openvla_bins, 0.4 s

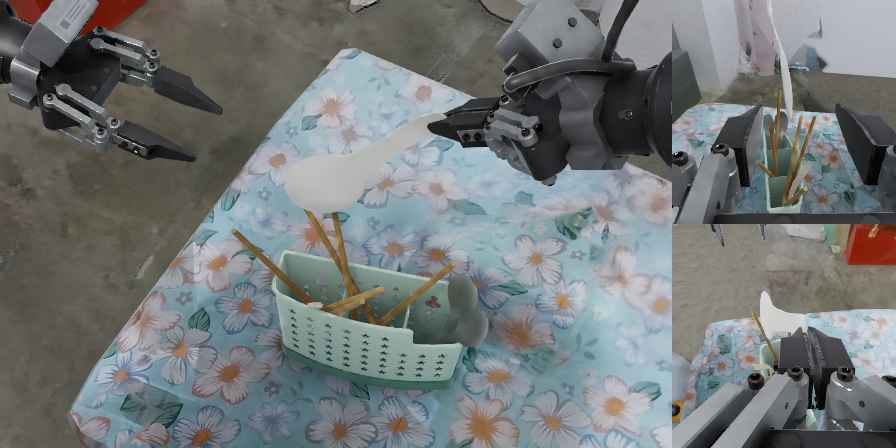R 75 -71 603, -66 -4 75, 56 -69 46, 4. L -110 -75 668, 92 40 -1, -34 78 -53, 51. Camera 868, 0 -56 -83

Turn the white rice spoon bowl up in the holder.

128 141 129 151 95 170 0 127 115 120 103 139 140 98
